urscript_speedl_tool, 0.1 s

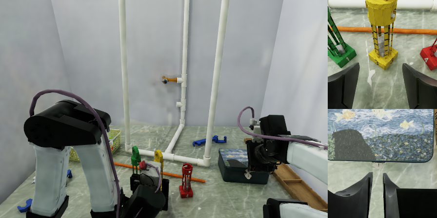R 321 424 535, 6 66 75, 100 -1 -8, 13. L -31 471 485, 20 9 98, 98 1 -20, 64. Camera 520, 0 35 94, 100 0 0

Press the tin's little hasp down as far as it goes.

speedl(in_tool([-0.049, -0.005, 0.026, -0.07, 0.02, 0.06]), a=5) # right
rq_move(218) # right
speedl(in_tool([0.000, 0.000, 0.000, 0.00, 0.00, 0.00]), a=5) # left
rq_move(72) # left
